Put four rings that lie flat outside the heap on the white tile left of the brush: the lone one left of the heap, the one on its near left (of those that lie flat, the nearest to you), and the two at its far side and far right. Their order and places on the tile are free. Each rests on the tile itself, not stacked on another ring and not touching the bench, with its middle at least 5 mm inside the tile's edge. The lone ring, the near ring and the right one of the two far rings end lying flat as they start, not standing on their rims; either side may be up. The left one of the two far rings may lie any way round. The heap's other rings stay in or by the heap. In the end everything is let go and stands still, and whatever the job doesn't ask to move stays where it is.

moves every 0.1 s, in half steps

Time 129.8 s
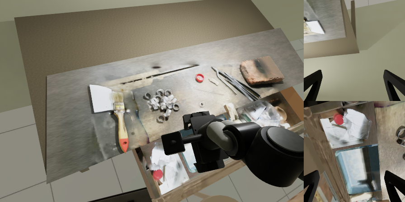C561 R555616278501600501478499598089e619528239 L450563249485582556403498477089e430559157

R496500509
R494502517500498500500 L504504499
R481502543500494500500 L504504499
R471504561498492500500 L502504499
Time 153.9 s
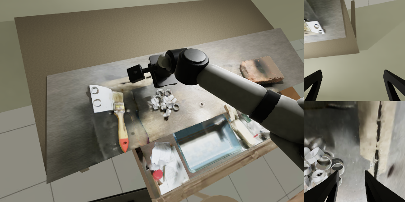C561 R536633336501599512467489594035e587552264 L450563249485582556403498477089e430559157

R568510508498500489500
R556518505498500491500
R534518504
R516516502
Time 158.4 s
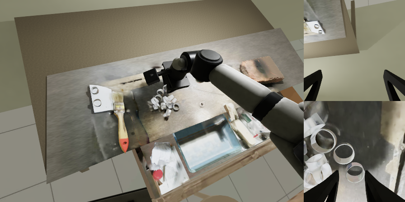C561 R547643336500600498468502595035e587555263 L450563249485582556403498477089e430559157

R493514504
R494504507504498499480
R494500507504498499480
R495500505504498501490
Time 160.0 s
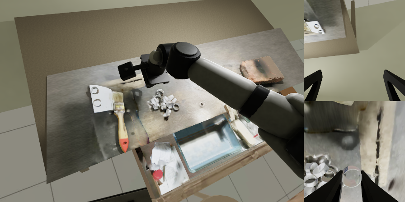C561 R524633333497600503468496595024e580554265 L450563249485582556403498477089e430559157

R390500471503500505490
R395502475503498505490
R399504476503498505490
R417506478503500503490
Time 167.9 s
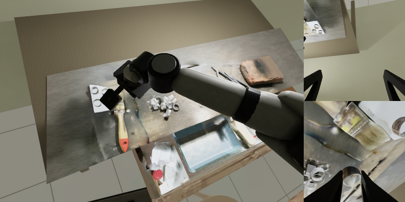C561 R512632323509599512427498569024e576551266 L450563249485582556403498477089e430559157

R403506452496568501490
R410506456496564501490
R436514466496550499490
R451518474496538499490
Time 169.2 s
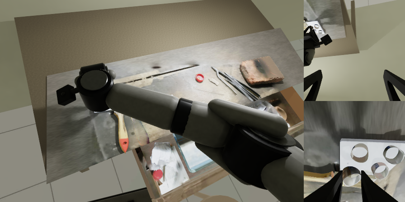C561 R493636314512599504467500594024e555558265 L450563249485582556403498477089e430559157

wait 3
R502504500
R504506501
R506514499
R504522499
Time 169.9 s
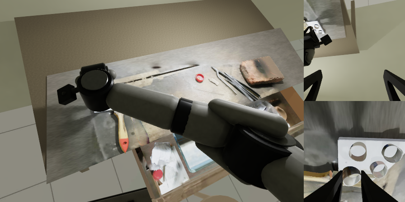C561 R494637314512599505467499594024e555558265 L450563249485582556403498477089e430559157

R502524499
R500522498
R495512497
R492506498
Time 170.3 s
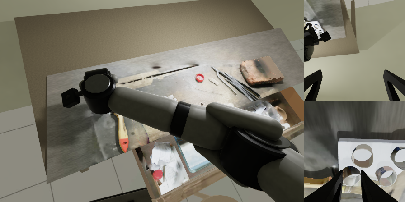C561 R495641314513599504468501595024e555560264 L450563249485582556403498477089e430559157

R494502501500498500514
R496502501500498500511
R496500499500500500507
hold
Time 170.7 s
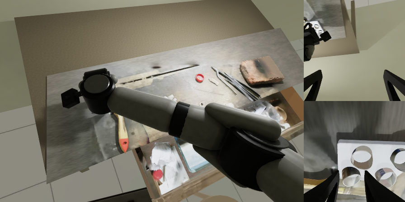C561 R495641314513599504467501594034e554560264 L450563249485582556403498477089e430559157

hold
hold
R500488500
R500476500
R500452498
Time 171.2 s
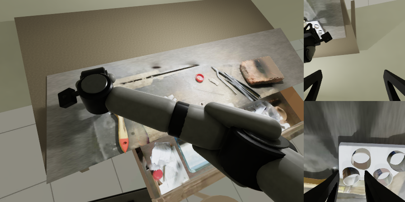C561 R493638313512599504466500594034e554559264 L450563249485582556403498477089e430559157

R501428502
R509432504
R510444502
R511466497
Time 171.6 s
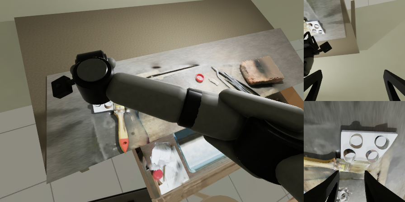C561 R493626314512599505466499594034e556552266 L450563249485582556403498477089e430559157

R509480496e505468503
R509492496e501476502
R505494505
R503496505
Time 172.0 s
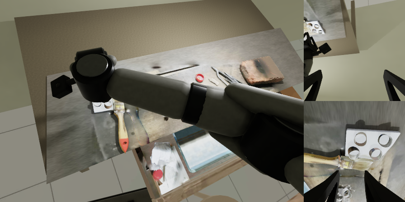C561 R493624313512599503466501594034e557549266 L450563249485582556403498477089e430559157

R503498503
R503498505
R503498505
R503500503
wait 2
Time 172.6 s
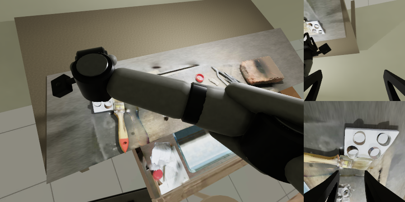C561 R493624313512599504467501594034e557548266 L450563249485582556403498477089e430559157

hold
hold
hold
hold
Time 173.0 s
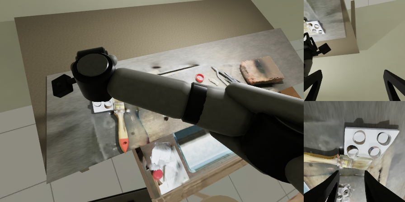C561 R494624313512599504467501594034e557548266 L450563249485582556403498477089e430559157

hold
hold
hold
hold
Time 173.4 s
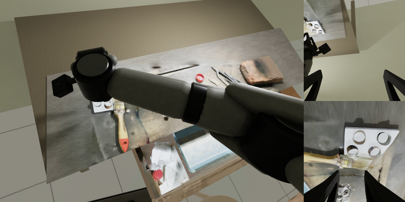C561 R494624313512599504467501594034e557548266 L450563249485582556403498477089e430559157

hold
hold
hold
hold
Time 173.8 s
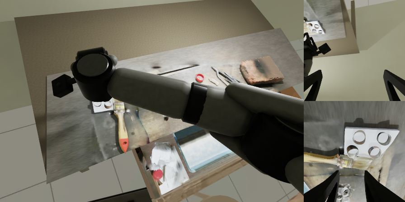C561 R494624313512599504467501594034e557548266 L450563249485582556403498477089e430559157

done
